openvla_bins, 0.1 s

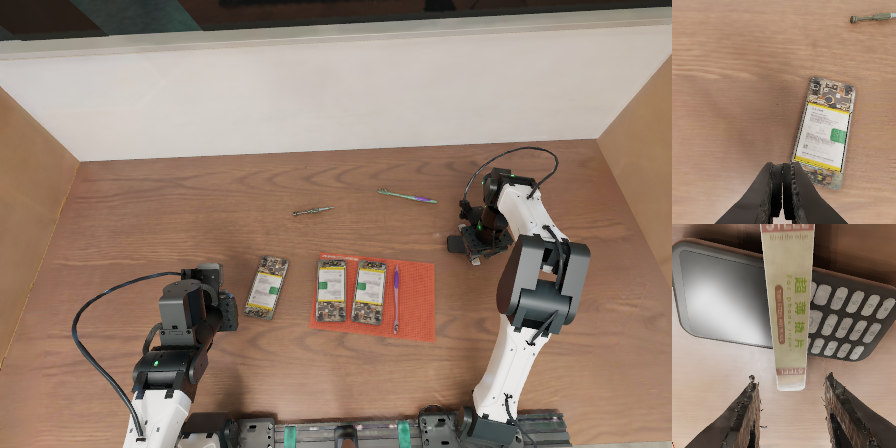R 359 77 900, 5 61 79, 99 -16 5, 36. L -240 150 745, -1 -26 97, 100 -5 0, 0. Camera 873, -2 -48 -88

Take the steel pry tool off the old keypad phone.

128 128 128 128 128 128 100 128 128 128 128 128 128 0
